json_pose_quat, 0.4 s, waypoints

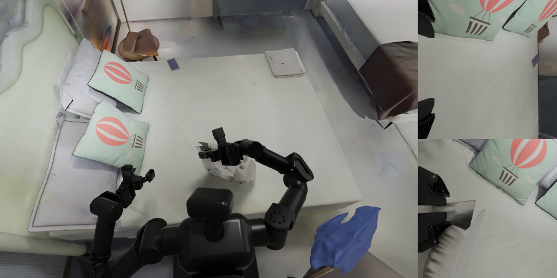R 433 20 355, 44 53 -72, 45 -83 -33, 10. L 408 358 279, 81 -15 -57, -16 -99 3, 82. Camera -92 15 1394, 51 -3 -86, -8 -100 -2
{"right": {"position": [0.433, 0.020, 0.355], "rotation": [0.236, -0.913, -0.170, -0.287], "gripper": 0.010}, "left": {"position": [0.408, 0.358, 0.279], "rotation": [0.050, 0.885, -0.062, 0.459], "gripper": 0.082}}

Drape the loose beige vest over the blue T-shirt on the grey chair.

{"right": {"position": [0.428, 0.059, 0.357], "rotation": [0.250, -0.900, -0.210, -0.289], "gripper": 0.000}, "left": {"rotation": [0.051, 0.885, -0.063, 0.458]}}
